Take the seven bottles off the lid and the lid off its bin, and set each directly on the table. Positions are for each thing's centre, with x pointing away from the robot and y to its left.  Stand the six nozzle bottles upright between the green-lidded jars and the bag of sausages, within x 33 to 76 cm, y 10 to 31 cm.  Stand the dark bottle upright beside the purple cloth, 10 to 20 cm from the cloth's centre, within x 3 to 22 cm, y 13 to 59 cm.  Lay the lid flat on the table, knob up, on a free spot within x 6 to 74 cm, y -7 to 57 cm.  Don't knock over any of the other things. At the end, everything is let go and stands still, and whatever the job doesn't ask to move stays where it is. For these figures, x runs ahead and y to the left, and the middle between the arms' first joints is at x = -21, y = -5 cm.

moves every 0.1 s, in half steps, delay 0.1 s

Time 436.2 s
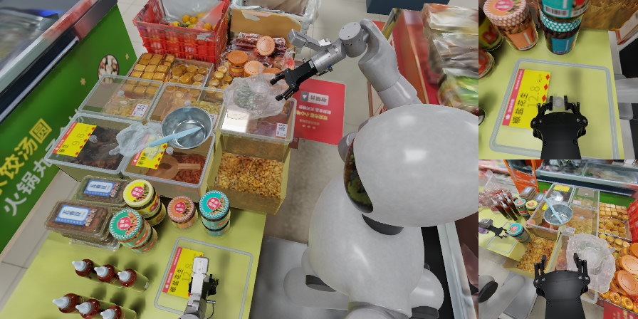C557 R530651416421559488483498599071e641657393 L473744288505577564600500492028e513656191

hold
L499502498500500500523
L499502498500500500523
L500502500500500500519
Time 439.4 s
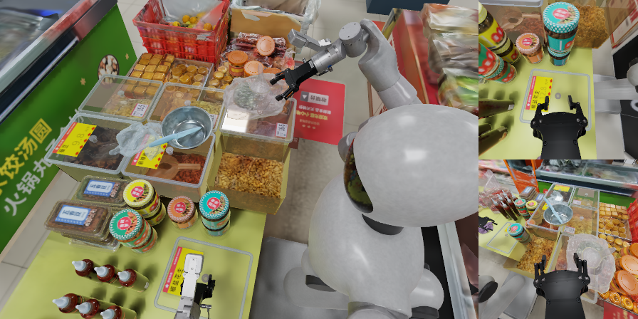C557 R530651416421559488483498599071e641657393 L472714283505577564600500492049e521647183

done
